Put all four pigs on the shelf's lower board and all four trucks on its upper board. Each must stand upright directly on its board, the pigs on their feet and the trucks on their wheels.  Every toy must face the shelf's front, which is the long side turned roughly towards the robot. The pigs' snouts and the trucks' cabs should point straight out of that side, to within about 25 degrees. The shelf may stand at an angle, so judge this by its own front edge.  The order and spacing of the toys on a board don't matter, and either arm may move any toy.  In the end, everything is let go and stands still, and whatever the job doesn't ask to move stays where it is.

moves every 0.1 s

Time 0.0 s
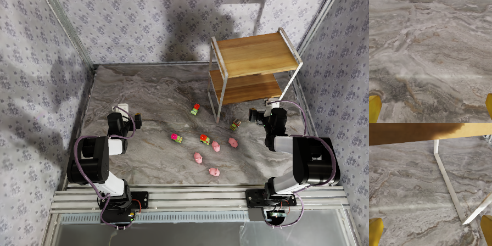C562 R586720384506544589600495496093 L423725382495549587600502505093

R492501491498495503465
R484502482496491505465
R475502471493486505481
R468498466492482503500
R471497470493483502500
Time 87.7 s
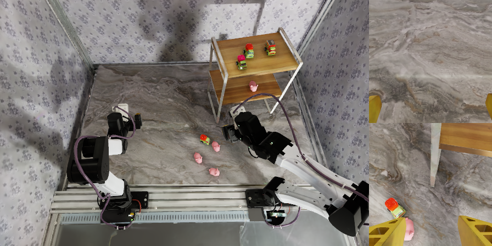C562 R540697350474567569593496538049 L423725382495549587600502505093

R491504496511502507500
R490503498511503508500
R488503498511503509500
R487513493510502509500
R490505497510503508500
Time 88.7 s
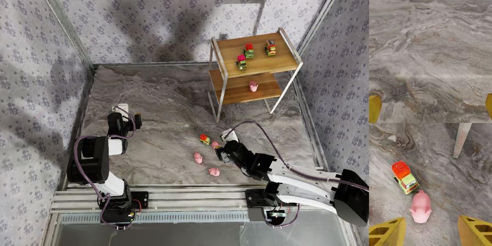C562 R535720339470566569590495544049 L423725382495549587600502505093

R491495504508504508500
R491494504508504508500
R492497502507503507500
R493497502507503507500
R494495503507503507500
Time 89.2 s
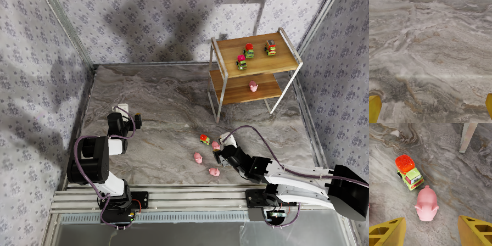C562 R533724337469565569590496544049 L423725382495549587600502505093

R493494503507503507500
R493494503507503506500
R494495503507503506500
R495492504506503506500
R496490505506504506500
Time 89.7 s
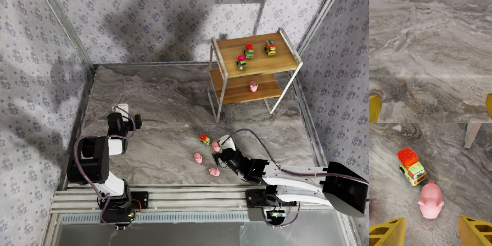C562 R532726336468564570589496545049 L423725382495549587600502505093

R496487506506504506500
R496488505506504506500
R496488505506503506500
R496488505506503506500
R498490505505503505500
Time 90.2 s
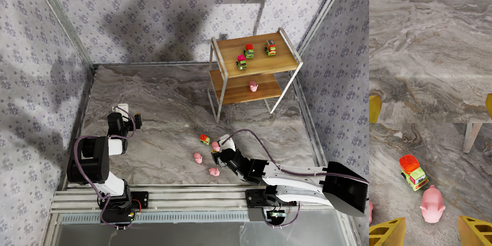C562 R531725337467561572590498543049 L423725382495549587600502505093

R499492503504502503500
R499495502502501502500
R500496501
R500498500
hold
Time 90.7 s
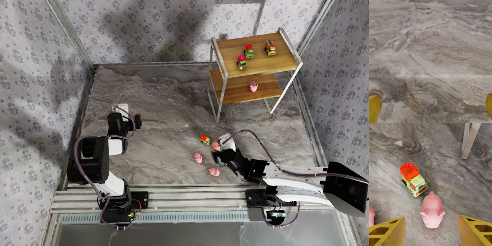C562 R531723338467558574591499542049 L423725382495549587600502505093

hold
hold
hold
R497502509500500500509
R493503518500501500509
R490513519500500500505
